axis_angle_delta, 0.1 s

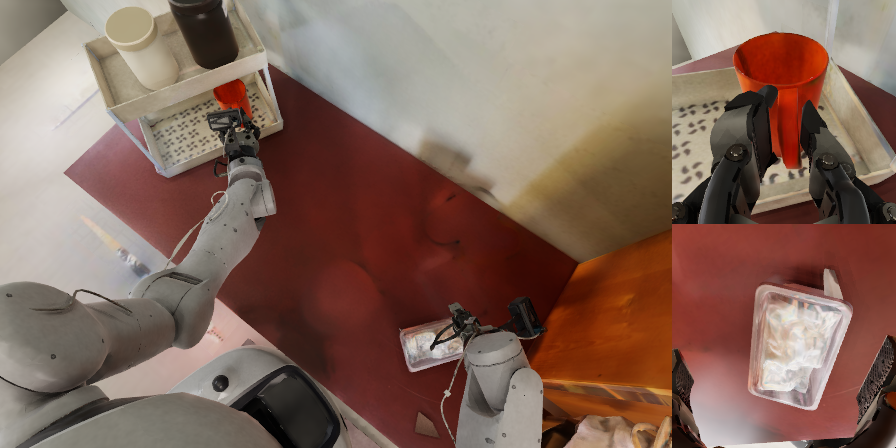R 465 -84 107, 26 16 -95, -28 -93 -24, 119. L 416 640 112, 46 89 -8, 89 -46 0, 15. Camera 232 51 966, 20 24 -95, 76 -65 0

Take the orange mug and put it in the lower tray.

right position: 0.1 0.1 -1.0; rotation: 0.32 0.49 -0.81 1.6; gripper: 12.1
left position: 0.0 0.1 0.0; rotation: -0.09 0.88 0.46 0.1; gripper: 2.9
